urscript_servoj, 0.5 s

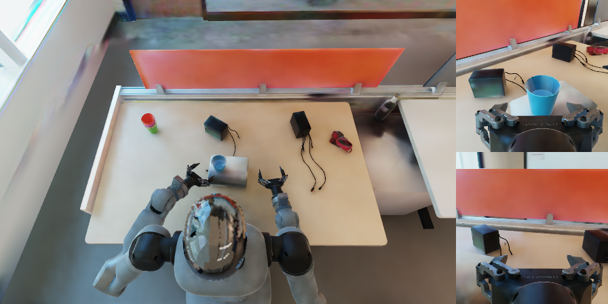R joints -104 71 31 127 13 -13 0, 427 -216 193, 96 16 -24, 16 -99 1, 102. L joints 92 -52 -29 -135 -28 40 11, 407 97 217, 70 -55 -46, -62 -79 -1, 102. Camera -87 -39 1366, 46 3 -89, 1 -100 -2
servoj([-1.8209, 1.2441, 0.5339, 2.2238, 0.2316, -0.2227, -0.0059]) # right
rq_move(0) # right
servoj([1.6115, -0.9133, -0.5012, -2.3510, -0.4852, 0.6926, 0.1991]) # left
rq_move(0) # left

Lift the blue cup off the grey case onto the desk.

servoj([1.3022, -0.9576, -0.1942, -2.1570, -0.4896, 0.7130, 0.0990]) # left
